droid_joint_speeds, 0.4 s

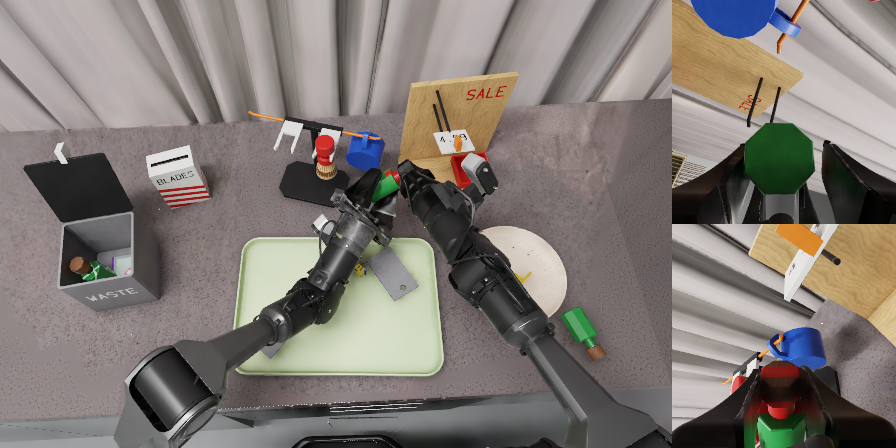R joints 25 82 -66 -49 9 114, 436 -131 210, 91 27 -31, -14 -52 -84, 26. L joints -45 111 -71 -17 -51 -106, 426 -87 191, 81 -54 22, 12 51 85, 49. Camera 17 -8 848, 46 0 -89, -3 -100 -2

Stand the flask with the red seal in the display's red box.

[0.00, -0.01, 0.00, 0.01, 0.00, -0.01, 0.85, -0.01, -0.07, 0.12, 0.01, -0.05, -0.03, 0.49]
